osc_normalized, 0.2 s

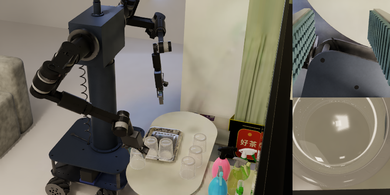R 378 -323 114, 5 40 -92, 99 -12 0, 70. L 349 193 134, 12 3 -99, 27 -96 0, 40. Base. Camera 930 -1840 1408, -27 82 -51, 95 32 0

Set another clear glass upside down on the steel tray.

[0.008, 0.113, 0.297, 0.002, 0.005, -0.014, -0.56, 0.000, 0.000, 0.000, 0.000, 0.000, 0.000, 0.05, 0.000, 0.000, -0.002]
